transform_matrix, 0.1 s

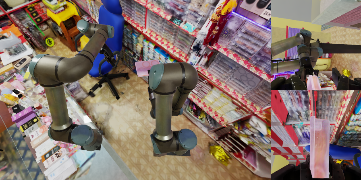R 447 -89 215, 98 20 0, 0 0 -100, 36. L 486 164 265, -70 -63 -34, 22 27 -94, 60. Camera -137 -2 1063, 46 1 -89, 4 -100 1
right matrix: 0.200 -0.004 0.980 0.447 -0.980 0.005 0.200 -0.089 -0.005 -1.000 -0.003 0.215; gripper: 0.036
left matrix: -0.682 0.216 -0.699 0.486 0.730 0.266 -0.630 0.164 0.050 -0.939 -0.339 0.265; gripper: 0.060

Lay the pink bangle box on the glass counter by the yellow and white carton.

right matrix: 0.353 -0.004 0.935 0.409 -0.935 0.004 0.353 -0.018 -0.005 -1.000 -0.002 0.220; gripper: 0.000
left matrix: -0.569 0.112 -0.815 0.502 0.822 0.115 -0.558 0.135 0.031 -0.987 -0.157 0.242
